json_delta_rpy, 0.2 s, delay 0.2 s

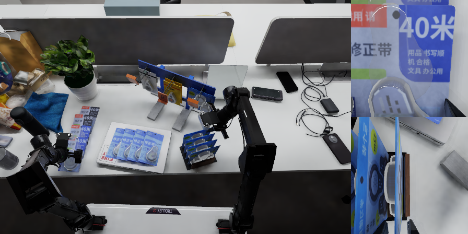R 369 -188 158, -9 50 -86, 94 32 8, 20. L 282 442 29, 43 -4 -90, -6 -100 1, 88. Camera -103 -48 987, 54 0 -84, 3 -100 1

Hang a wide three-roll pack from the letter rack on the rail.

{"right": {"grip": 0.20}, "left": {"position": {"x": -0.3, "y": 0.3, "z": -0.1}, "rotation": {"roll": 0.1, "pitch": 0.0, "yaw": 0.1}, "grip": 0.95}}
